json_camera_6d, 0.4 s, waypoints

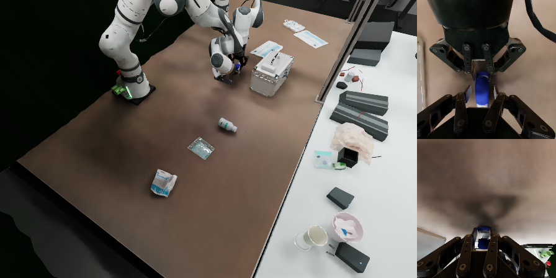R 176 -457 1376, 37 -14 92, -86 -42 29, 34. L 191 -489 1378, -2 61 79, -85 -42 30, 58. Camera 868, 1 -58 -81
{"right": {"position": [0.176, -0.457, 1.376], "rotation": [-0.348, 0.896, 0.274, -0.861, -0.422, 0.285], "gripper": 0.034}, "left": {"position": [0.191, -0.489, 1.378], "rotation": [-0.519, 0.673, -0.528, -0.855, -0.423, 0.301], "gripper": 0.058}}

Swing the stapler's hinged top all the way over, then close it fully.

{"right": {"position": [0.174, -0.453, 1.379], "rotation": [-0.350, 0.897, 0.272, -0.861, -0.422, 0.285], "gripper": 0.000}, "left": {"position": [0.192, -0.487, 1.378], "rotation": [-0.519, 0.672, -0.527, -0.854, -0.424, 0.301], "gripper": 0.058}}
